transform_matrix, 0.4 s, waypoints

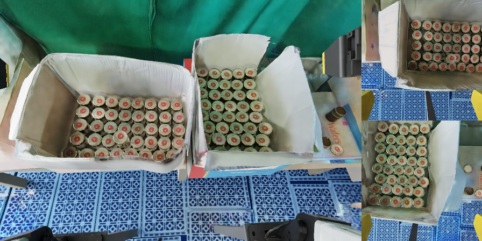R 279 -319 644, 49 -1 -87, 2 -100 2, 94. L 267 322 638, 47 0 -88, 0 -100 0, 94. Camera 53 5 888, 46 -5 -89, -5 -100 3
right matrix: 0.872 0.021 0.489 0.279 0.027 -1.000 -0.006 -0.319 0.489 0.019 -0.872 0.644; gripper: 0.094
left matrix: 0.885 -0.004 0.466 0.267 -0.002 -1.000 -0.004 0.322 0.466 0.003 -0.885 0.638; gripper: 0.094

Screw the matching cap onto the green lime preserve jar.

right matrix: 0.863 0.027 0.505 0.284 0.033 -0.999 -0.003 -0.355 0.505 0.019 -0.863 0.621; gripper: 0.089
left matrix: 0.838 -0.093 0.538 0.256 -0.059 -0.995 -0.080 0.288 0.542 0.035 -0.839 0.627
